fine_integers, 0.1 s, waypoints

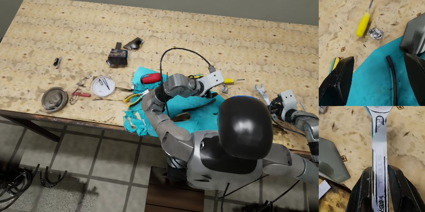R 256 -237 60, 61 32 -73, 45 -89 -1, 16. L 276 18 122, 44 -62 -65, -87 -47 -14, 56. Camera -138 174 860, 38 5 -92, 14 -99 0
25644,-23733,5956,-26893,-6274,-10666,1643,27628,1838,12164,21886,-14051,11116,5593

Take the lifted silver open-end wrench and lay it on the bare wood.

25567,-25568,3427,-27576,-5196,-10428,0,27192,1317,11928,22248,-13297,11236,5634
